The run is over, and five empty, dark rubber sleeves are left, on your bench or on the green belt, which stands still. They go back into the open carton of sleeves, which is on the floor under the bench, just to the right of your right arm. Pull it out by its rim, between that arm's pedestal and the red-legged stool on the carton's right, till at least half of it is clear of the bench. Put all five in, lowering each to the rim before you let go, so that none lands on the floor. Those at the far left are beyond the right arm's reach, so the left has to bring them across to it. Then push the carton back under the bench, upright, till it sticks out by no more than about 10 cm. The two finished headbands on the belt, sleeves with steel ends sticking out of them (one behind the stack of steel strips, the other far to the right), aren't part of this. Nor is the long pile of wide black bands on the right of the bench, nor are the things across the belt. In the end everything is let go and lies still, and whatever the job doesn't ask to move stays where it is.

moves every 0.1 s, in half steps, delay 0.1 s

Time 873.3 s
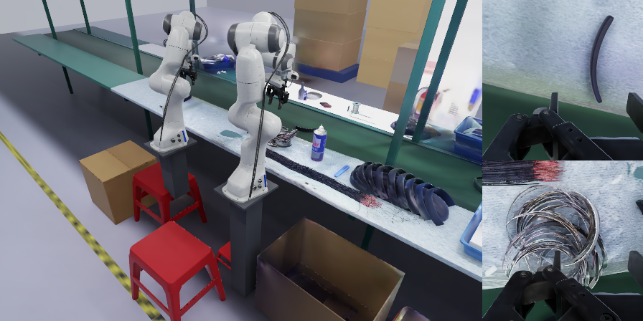C533 R548682674486599498431491572070e517566573 L409702822500600500413500550071e425583716

R407586637501472484500
R412586633501474484500
R416584631499476484500
R437570607499484487500
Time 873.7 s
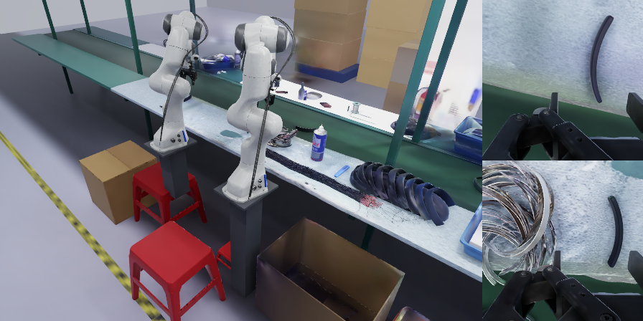C533 R532693692494600500419495559070e524570587 L409702822500600500413500550071e425583716

R457556585499490490500
R484534552499496493500
R504518530497502494500
R513506513497504494500
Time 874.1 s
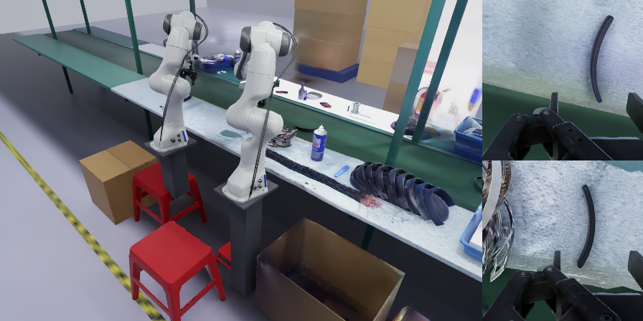C533 R523701704496600501414497551070e528576599 L409702822500600500413500550071e425583716

R514502506497504492500
R514502500497504492500
R513504499496506493500
R510504499496504496500
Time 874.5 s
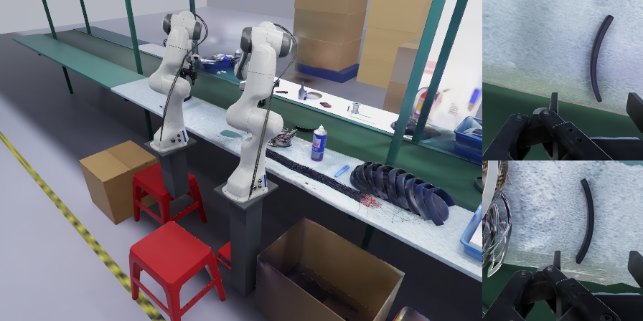C533 R523701705498600501414497552070e529576601 L409702822500600500413500550071e425583715

R506504497496504496500
R504502499
hold
hold
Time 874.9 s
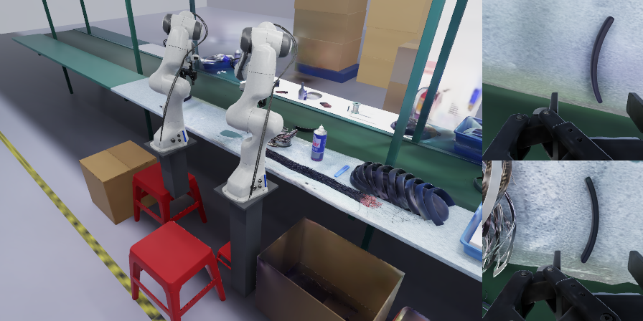C533 R524701705500600500415500553070e529577601 L409702821500600500413500550071e425583715

hold
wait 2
R493516499 L493516501
R486530500 L487530501500502500500
R473574501501502501492 L476574501500504500492
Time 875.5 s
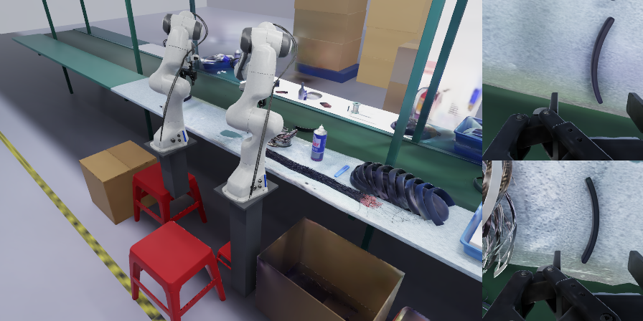C533 R524702705500600499415501553070e529578602 L409702821500600499413501550071e425583716

R463612505501506501492 L465614507501506501492
R467630507503504503494 L465634510500504503494
R476634504 L472640511
R487608504 L483614514
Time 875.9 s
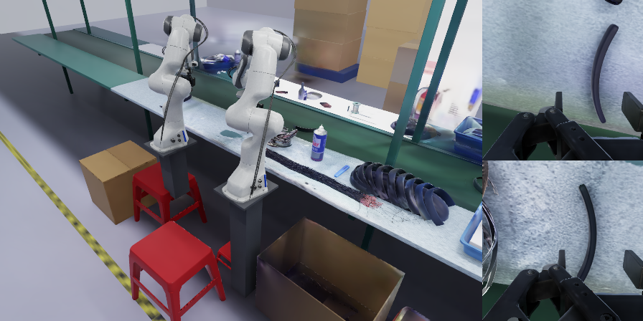C533 R520716705500600498416502555062e530582609 L406715819502600499414502552062e425587720

R496578507 L490588518
R499546510 L493558521
R499526513506502500500 L493540524
R499510513506502500500 L493526524
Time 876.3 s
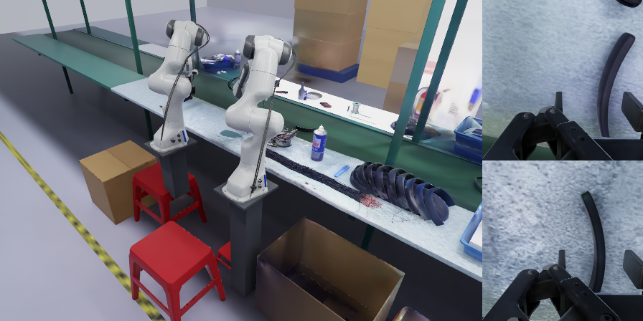C533 R519729704500600497416501555062e532588616 L405728818500600498414501552062e426592726

R497504511 L491518523
R496500510 L493514521
R497500508 L493514521
R497500508506500500460 L493514521501502501460
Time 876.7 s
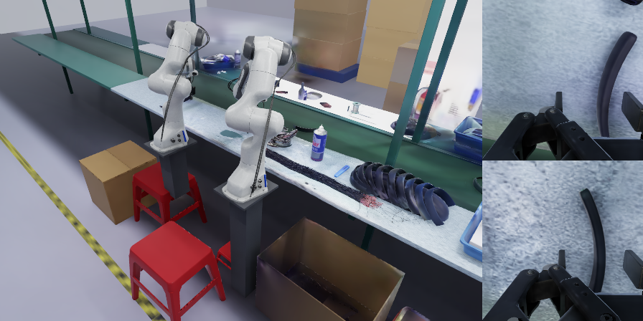C533 R519730705500600497417502555062e531589617 L405729819500600499415501552062e426593727

R497502508504500501460 L493516521501502501460
R496502504504500501460 L493516518501500501460
R499502501503500500460 L496514513501500501460
R499502499501500501462 L499508507500500500460
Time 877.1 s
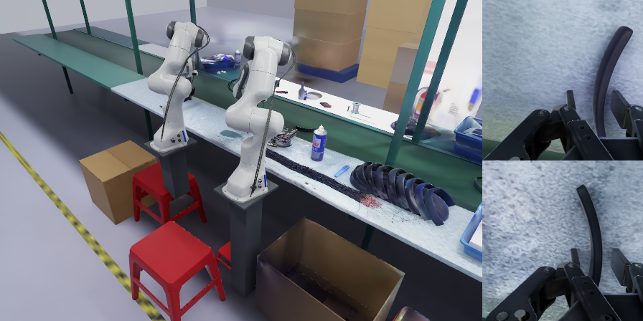C533 R519730706500600499417500555033e531589617 L404730821500600499415501552037e426595728

R500502497500500500472 L500502503500500500468
R499500496500500500482 L500498500500500500478
R499500496500500500492 L500496497500500500486
R499500496500500500492 L501496496500500500493
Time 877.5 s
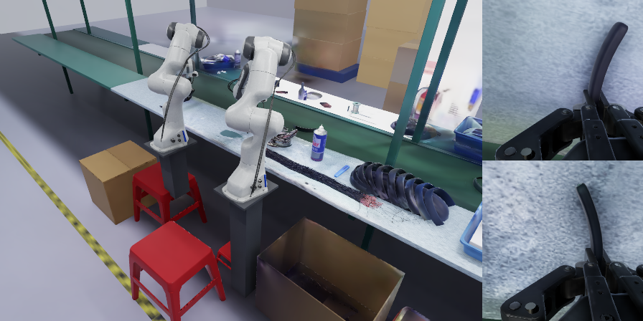C533 R519730706500600499417500556008e531589617 L404731822500600499415500552008e426596729

R499500496500500500492 L501496496500500500493
R499500496 L501496496500500500493
R499500496 L501496496
R499498496 L501496496
R499498496 L501496496
R499498496 L501496496
R499480496 L501478496
R499462496 L501458496
R501414493 L517414486
R506370492 L530378473
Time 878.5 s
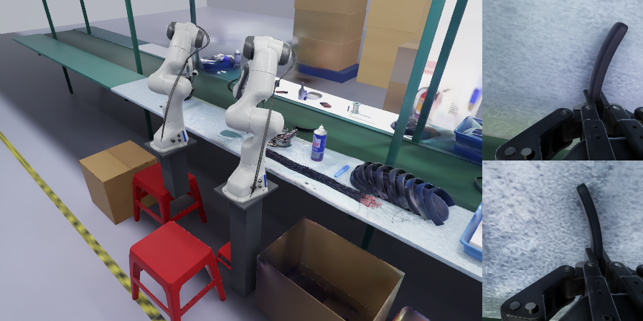C533 R519729706500600500417500555008e531588615 L405729823500600501415500553008e426594727

R526336466497504503492 L575384440
R546320441496506507492 L616404410493498501493
R575338403494514511492 L648442385493496501493
R595362377493522516492 L658470372493496501493
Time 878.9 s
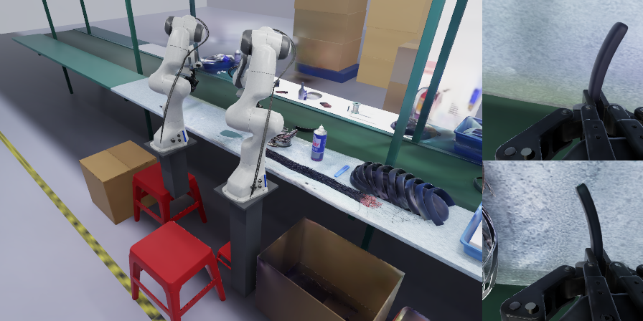C533 R522709704499600500420499560008e528579604 L417713820501600502416500554008e427585718

R605386359491526517492 L652486366494496503493
R605398353491526520492 L641490369497496506493
R601404355491526520492 L634490371500496506493
R597404359494526520492 L632490369501494504493
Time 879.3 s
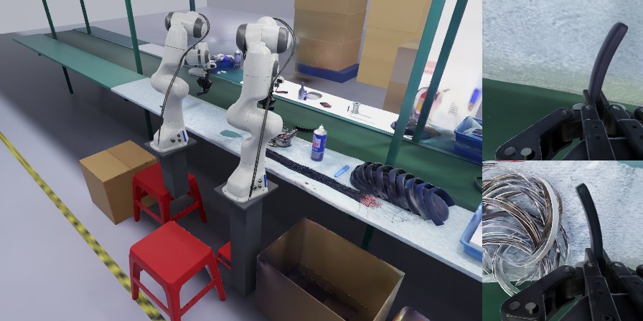C533 R540693686492600497431497572008e524569585 L443711802501600499416502555008e430578705

R593404360494526520492 L629490366501494501493
R590406363494526520492 L627490363
R588410365493528521492 L621490361
R587412366493528521492 L618490361503496503493
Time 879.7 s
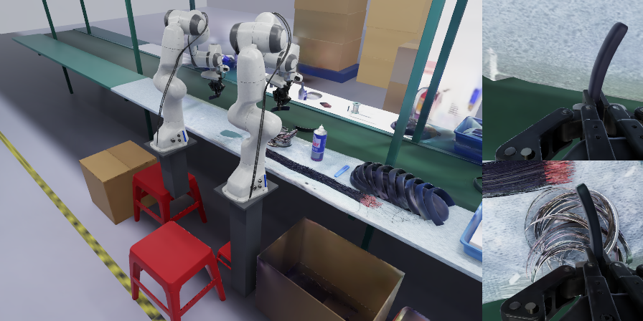C533 R557681664484598493445497584008e518566571 L465711783501600498416502555008e431574696

R587418366496528521492 L614492356503496503493
R587422369498528521492 L611494356504496501493
R587430366503526517492 L605496353504494501493
R588436365508524514492 L601498352504494501493
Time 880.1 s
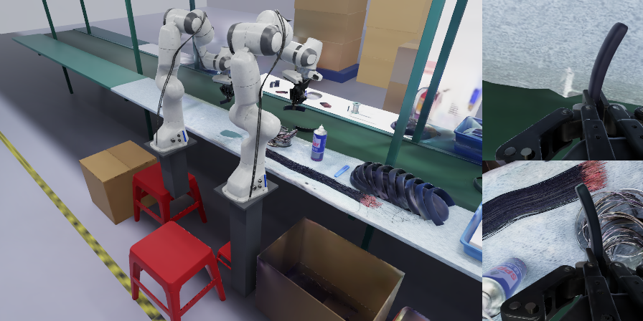C533 R573670643475597493462497593008e515565562 L485710760501600498417502555008e430571688

R586448359511522511492 L597498351504494501493
R584460352511522509492 L595500349504494501493
R574480342511522509492 L591502348504494501493
R564496338510524510492 L588502348504494501493
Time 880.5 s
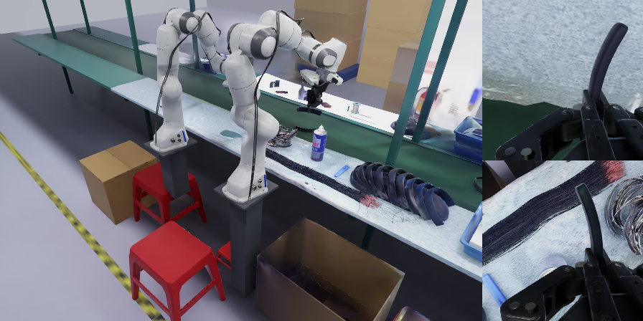C533 R588665621470595501479492597008e512565556 L502710736501600498417502555008e431570682

R552514333510522510492 L584516355504494501493
R542524332508520509492 L577530362504494501493
R532534330510522504492 L557558398504494501493
R526540333511524500492 L540584432504494501493
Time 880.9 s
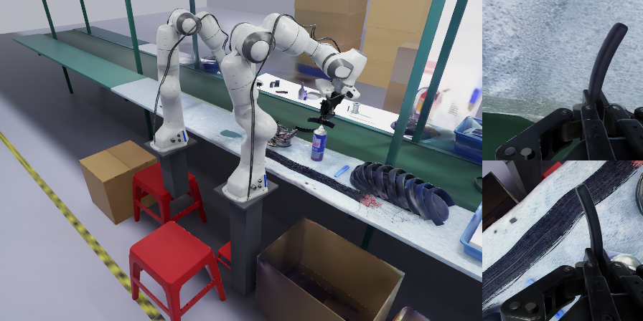C533 R597668594466594510496488599008e511566553 L516712712501600498417502556008e434570677

R525546335513528496492 L523592472503494503493
R522550335514532492492 L513592493503494503493
R516554335513532490492 L510572501501492501493
R515558333513532490492 L513556504501492501493
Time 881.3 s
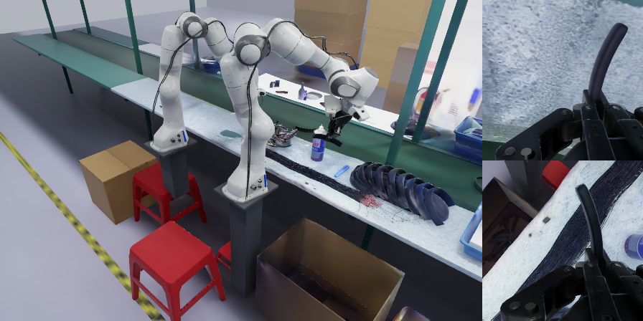C533 R600677568469593520514483598008e510566550 L518723705500600499417501556008e443573677

R512562333511530492492 L516540504500494500493
R512566330510528493492 L517534503
R514574329510528496492 L516524504
R516582332511528497492 L514518506
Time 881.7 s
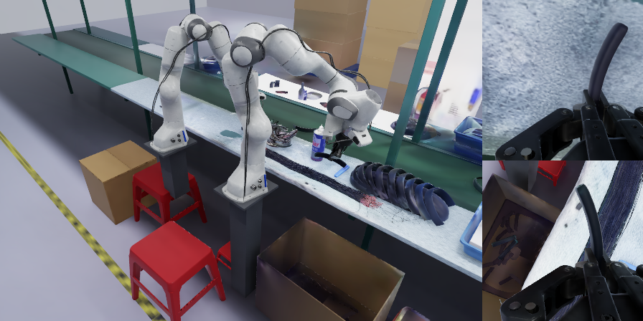C533 R599687543478592531532477592008e513566548 L518728705500600499417500555008e447576678

R519594337514530497492 L513514507
R525604337514532500492 L513510507
R526624345514534503492 L511510506
R526640347513532504492 L508510506
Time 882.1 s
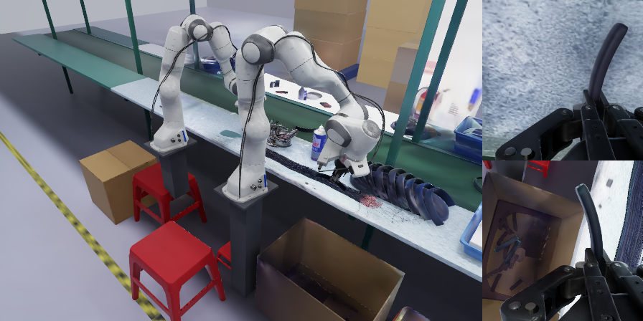C533 R598700522487589543550468581008e529568548 L519729705500600499416500555008e448577678

R526660362510526504492 L507508504500498500540
R523676373508518503492 L504504501500498500540
R525688397506510497492 L503500500500498500540
R526696415504504493492 L500498500500498500537
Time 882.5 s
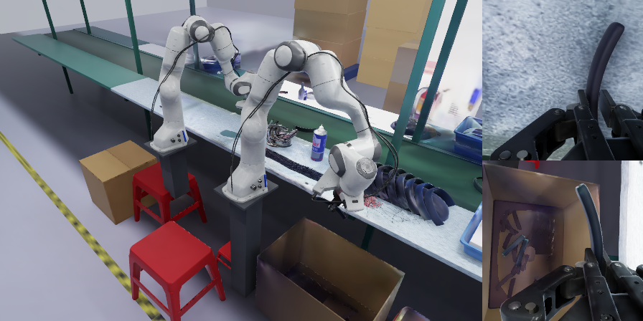C533 R597721504494587549564466568008e558579545 L520730706500600499416500554023e450578678

R527700434501500490492 L499496499500498500529
R527702448501500487492 L497496497500498500520
R528704463501500484492 L497498497500498500511
R530704473501502484492 L497498497
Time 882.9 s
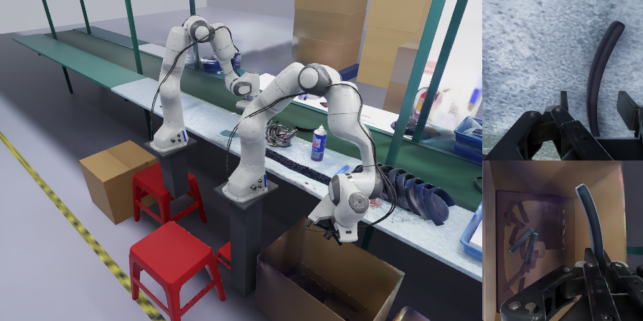C533 R596749496497587549567465566008e576598535 L520730706500600499416500554055e450578678

R528706486502502482492 L497498497
R528706494502502482492 L497498500
R528706503502502482492 L497498500
R528706509502502482492 L497498500
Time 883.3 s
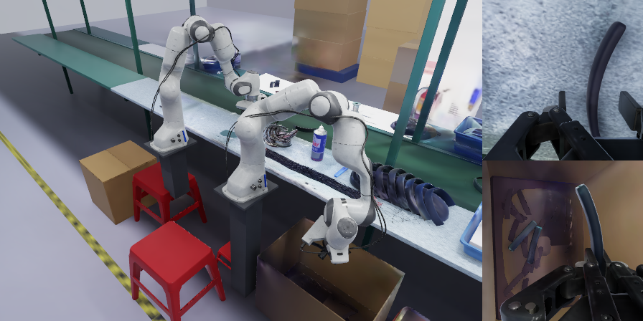C533 R595777496501587548568464564008e584618526 L520730706500600499415501553057e450578678

R531688509502504482492 L497498500
R531670509502504482492 L497498500
R533638504502502482492 L497498500
R535612502500502483492 L497498500
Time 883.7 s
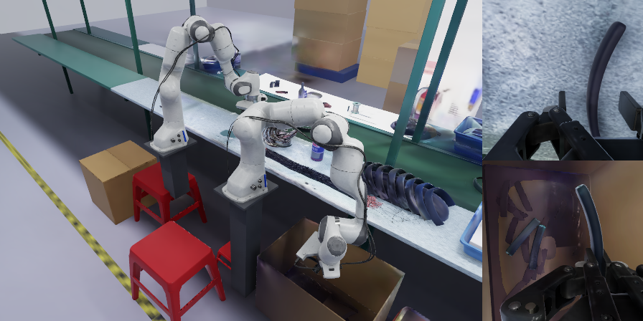C533 R594802499504587548568462562008e586638519 L520730706500600499415501553057e450578678

R537584497500502483492 L497498500
R537564497500502483492 L497498500
R535548499501502484492 L497498500
R534542500501502484492 L497498500
